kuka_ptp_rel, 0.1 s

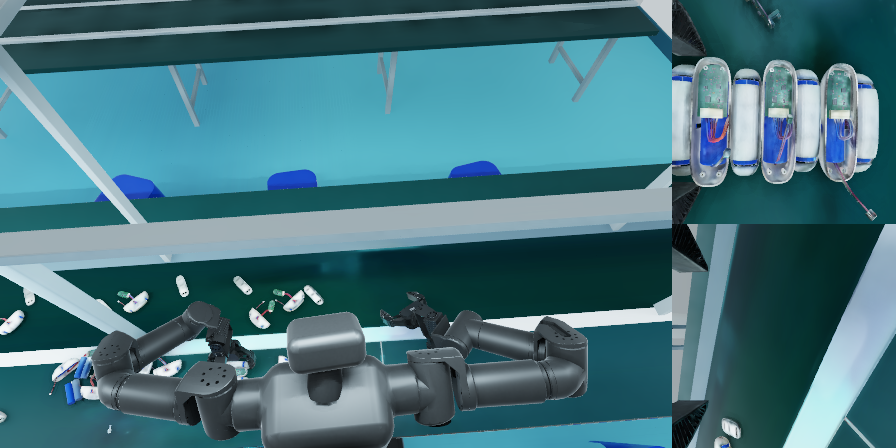R joints -29 -95 72 -138 108 -7 22, 341 -228 122, 62 36 -70, -50 87 1, 108. L joints -58 74 -95 -107 -46 -48 -52, 185 333 -3, -24 0 -97, 1 100 0, 108. Camera -124 -33 1388, 54 -2 -84, -6 -100 -2

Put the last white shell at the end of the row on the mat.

L: PTP_REL {A1 -0.71, A2 0.85, A3 0.36, A4 -0.95, A5 1.17, A6 -0.60, A7 -1.00}
